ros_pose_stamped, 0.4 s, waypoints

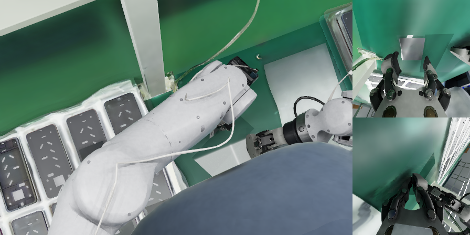R 234 -182 10, 9 70 -71, 15 69 71, 0. L 336 -127 33, 1 0 -100, -91 -41 -1, 60. Camera 188 24 1068, 17 -7 -98, -38 -93 0
right_pose: {position: {x: 0.2336, y: -0.1824, z: 0.0096}, orientation: {x: 0.087, y: 0.919, z: 0.384, w: 0.010}}
right_gripper: {position: 0.0000}
left_pose: {position: {x: 0.3364, y: -0.1274, z: 0.0329}, orientation: {x: -0.839, y: 0.544, z: -0.006, w: 0.004}}
left_gripper: {position: 0.0596}

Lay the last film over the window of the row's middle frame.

right_pose: {position: {x: 0.2267, y: -0.1865, z: 0.0020}, orientation: {x: 0.090, y: 0.924, z: 0.373, w: 0.004}}
left_pose: {position: {x: 0.3349, y: -0.1279, z: 0.0183}, orientation: {x: -0.843, y: 0.538, z: -0.004, w: 0.003}}
left_gripper: {position: 0.0602}
